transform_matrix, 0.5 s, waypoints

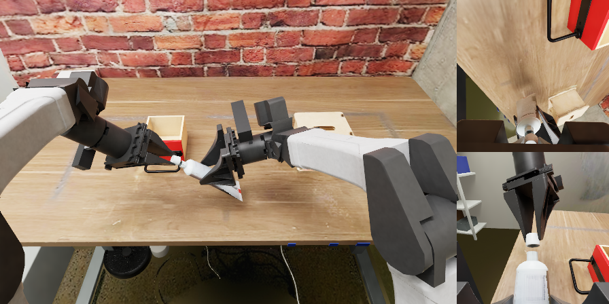R 396 76 130, -13 97 -20, 99 13 1, 42. L 387 142 189, 26 -53 -80, 93 -10 36, 16. Camera 2 17 608, 70 1 -72, 1 -100 0
right matrix: -0.040 0.991 -0.129 0.396 0.201 0.134 0.970 0.076 0.979 0.013 -0.205 0.130; gripper: 0.042
left matrix: 0.273 0.927 0.258 0.387 0.839 -0.099 -0.535 0.142 -0.470 0.362 -0.805 0.189; gripper: 0.016

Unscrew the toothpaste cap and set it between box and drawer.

right matrix: -0.042 0.990 -0.135 0.396 0.198 0.141 0.970 0.076 0.979 0.014 -0.202 0.131; gripper: 0.000
left matrix: 0.249 0.944 0.218 0.382 0.830 -0.092 -0.551 0.167 -0.500 0.318 -0.806 0.199; gripper: 0.000
